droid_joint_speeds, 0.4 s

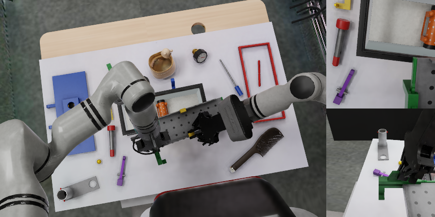R joints 29 85 -141 -80 109 49 -91, 222 -62 145, -11 69 -71, 99 17 0, 10. L joints -59 -110 130 73 -70 -91 -75, 200 48 149, -29 -5 -95, 16 -99 0, 7. Camera 155 35 984, 18 -3 -98, -17 -98 0

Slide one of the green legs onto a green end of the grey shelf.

[0.01, 0.00, 0.00, 0.00, 0.00, 0.00, 0.00, 1.00, -0.04, 0.01, -0.02, -0.10, -0.02, 0.01, 0.08, 1.00]
